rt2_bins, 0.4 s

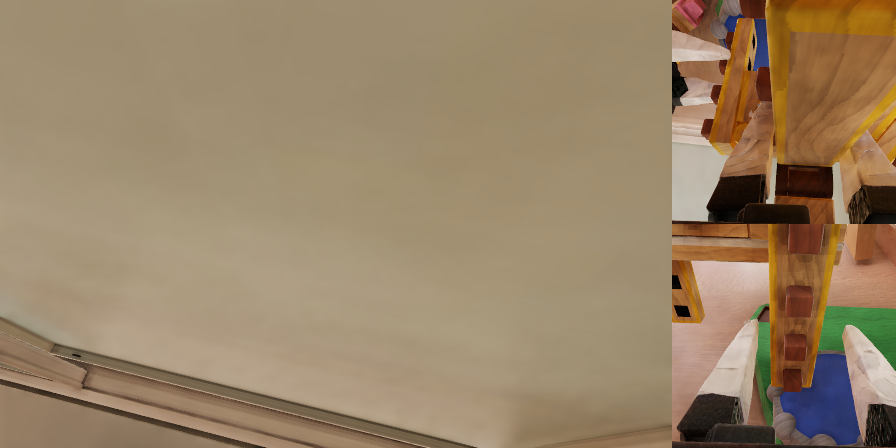R 183 46 134, -8 100 0, 98 8 -15, 49. L 141 118 209, 21 2 -98, -8 100 0, 31. Camera 521 97 952, -45 -9 -89, -19 98 0

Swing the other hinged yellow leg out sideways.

0 128 136 128 128 128 128 140 128 128 128 128 128 128 255
